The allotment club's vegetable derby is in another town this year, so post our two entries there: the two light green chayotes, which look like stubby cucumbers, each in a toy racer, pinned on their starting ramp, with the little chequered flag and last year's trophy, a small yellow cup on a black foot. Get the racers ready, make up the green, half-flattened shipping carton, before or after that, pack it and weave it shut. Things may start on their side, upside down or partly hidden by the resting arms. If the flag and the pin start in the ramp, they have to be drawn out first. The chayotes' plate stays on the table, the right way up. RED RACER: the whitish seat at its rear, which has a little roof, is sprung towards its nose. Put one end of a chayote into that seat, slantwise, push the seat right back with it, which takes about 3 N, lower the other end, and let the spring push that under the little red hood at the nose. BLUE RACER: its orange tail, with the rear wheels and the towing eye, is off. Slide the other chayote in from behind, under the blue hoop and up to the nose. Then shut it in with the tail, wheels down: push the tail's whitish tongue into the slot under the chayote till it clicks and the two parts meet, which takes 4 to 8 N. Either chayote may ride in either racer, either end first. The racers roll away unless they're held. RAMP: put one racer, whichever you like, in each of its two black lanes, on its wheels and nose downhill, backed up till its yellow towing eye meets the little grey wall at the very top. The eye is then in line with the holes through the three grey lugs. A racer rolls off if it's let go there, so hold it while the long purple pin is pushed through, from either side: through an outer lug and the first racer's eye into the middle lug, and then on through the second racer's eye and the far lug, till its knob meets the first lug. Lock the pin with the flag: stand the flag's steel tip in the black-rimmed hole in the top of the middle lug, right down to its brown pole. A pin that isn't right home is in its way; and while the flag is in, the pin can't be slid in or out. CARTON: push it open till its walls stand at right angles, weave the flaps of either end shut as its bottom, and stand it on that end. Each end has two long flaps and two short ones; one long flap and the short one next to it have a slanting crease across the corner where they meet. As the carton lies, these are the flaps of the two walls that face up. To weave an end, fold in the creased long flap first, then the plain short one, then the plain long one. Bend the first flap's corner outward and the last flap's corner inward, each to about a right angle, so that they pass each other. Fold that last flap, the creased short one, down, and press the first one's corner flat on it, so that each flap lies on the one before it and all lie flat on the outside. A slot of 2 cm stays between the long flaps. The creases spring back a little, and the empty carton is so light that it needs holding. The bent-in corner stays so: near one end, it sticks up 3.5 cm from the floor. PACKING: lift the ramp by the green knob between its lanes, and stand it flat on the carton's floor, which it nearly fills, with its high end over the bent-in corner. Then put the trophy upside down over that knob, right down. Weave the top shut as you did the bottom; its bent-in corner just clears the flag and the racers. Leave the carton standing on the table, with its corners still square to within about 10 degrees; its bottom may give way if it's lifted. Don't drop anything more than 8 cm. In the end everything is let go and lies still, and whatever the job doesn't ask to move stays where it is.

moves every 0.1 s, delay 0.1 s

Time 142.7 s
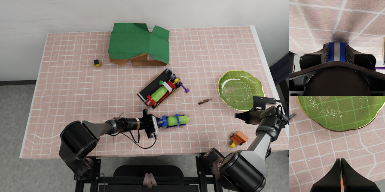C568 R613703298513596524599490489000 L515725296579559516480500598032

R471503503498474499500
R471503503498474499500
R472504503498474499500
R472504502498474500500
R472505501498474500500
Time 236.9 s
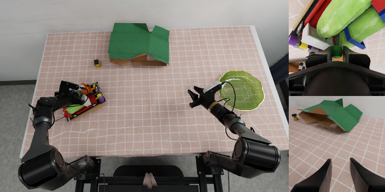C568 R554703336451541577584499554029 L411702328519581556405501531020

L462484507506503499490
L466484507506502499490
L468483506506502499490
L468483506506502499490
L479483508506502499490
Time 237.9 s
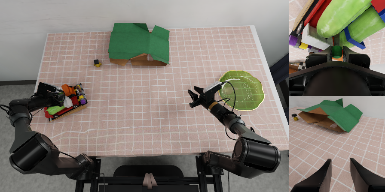C568 R554703336451541577584499554029 L389703327522580556407501536020

L499498510506499499490
L499495509506499499490
L500494509505499499490
L500495508505499499490
L500497507504499499490
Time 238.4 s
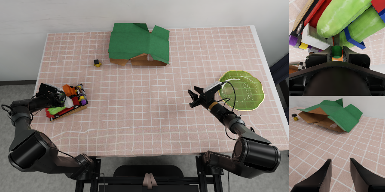C568 R554703336451541577584499554029 L389705328523579556407500537020

L499499507504499499490
L499501507503499499490
L499502506503498499490
L500501505502498499490
L500501505
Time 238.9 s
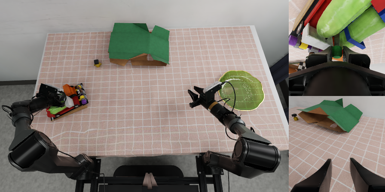C568 R554703336451541577584499554029 L389706328523578558407500536020

L499501505
L499501504
L499500504
L499500505
L499501505
L499501504
L499500504
L499500505
L499500505
L499500504
L499501504
L499500505
L499500505
L499500504
L499500504
L499500505
L499501505
L499501504
L499500504
L499500504
L499500505
L499500505
L499500504
L499500504
L499501505
L499501505502499499521
L499500504502499499521
L500500504501499499516
L501501503
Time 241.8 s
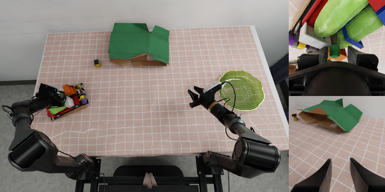C568 R554703336451541577584499554030 L388706329521578559406499535038

L502501503
L502501502
L502501502
L502501503
L502501503
L499488492
L496476482
L501463477503500501500
L508457476505501504500
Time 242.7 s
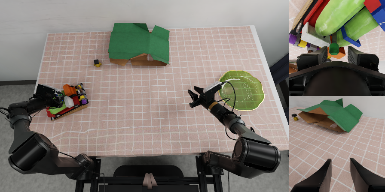C568 R554703336451541577584499554030 L387702326520577560406498534039

L516460483507502510500
L523467489507503514500
L519480501505504518500
L512489512504504521500
L504495517503503519500
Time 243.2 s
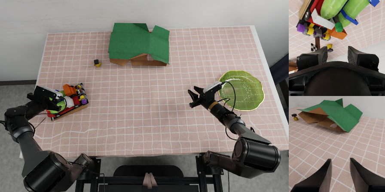C568 R554703336451541577584499554030 L392687321508574567410476537039

L501497517503502515500
L500498517503502512500
L501498517503503511500
L502497518503503511500
L503497520503504512500
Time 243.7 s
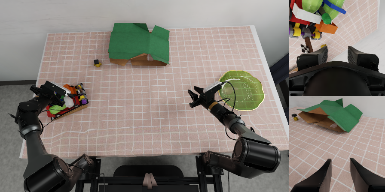C568 R554703336451541577584499554030 L392684328495570571419455539039

L502498521503504512500
L502498523503504511500
L505495530505504514500
L508490538507505517500
L507490533507505514500
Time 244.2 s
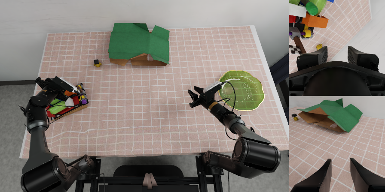C568 R554703336451541577584499554030 L395683337487565575432439541039

L511488534508505513500
L516488536509506514500
L516488533508505512500
L519488532509506512500
L523487532510507512500
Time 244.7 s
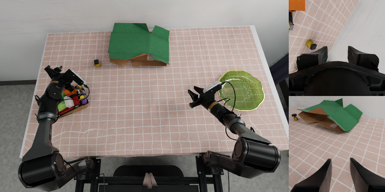C568 R554703336451541577584499554030 L401679350483553583449423539039

L521489528509507510500
L524490527509507509500
L529491528509508509500
L525493523508507507500
L529495522509508507500
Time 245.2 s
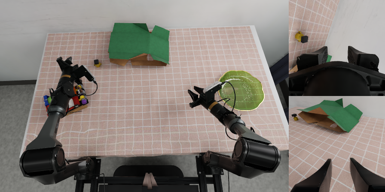C568 R554703336451541577584499554030 L411676360485541590465413534039

L533496522509508507500
L529498519507507506500
L531502517506507506500
L534503517507508505500
L529502515506507505500
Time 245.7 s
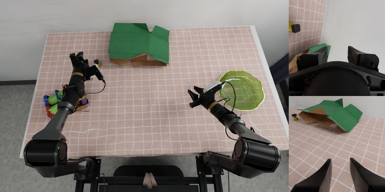C568 R554703336451541577584499554030 L424676367492531595478407529039

L532504514506508504500
L536507514506509504500
L531506512505508503500
L534507512505508504500
L536509513505508504500
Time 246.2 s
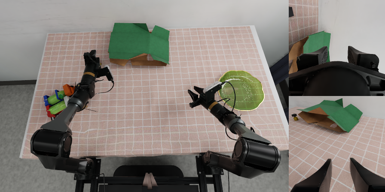C568 R554703336451541577584499554030 L437679372501525597487404525039

L532507511505507503500
L533510511505507503500
L536512512505508503500
L531510511504506503500
L528516512502506503500
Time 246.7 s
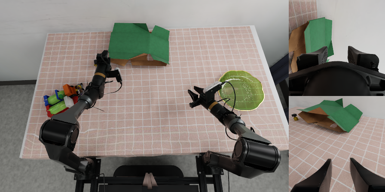C568 R554703336451541577584499554030 L450684375510520597494402521039

L527522513501506503500
L522519511501504502500
L516524511499503502500
L511525511498502501500
L508526511498501501500
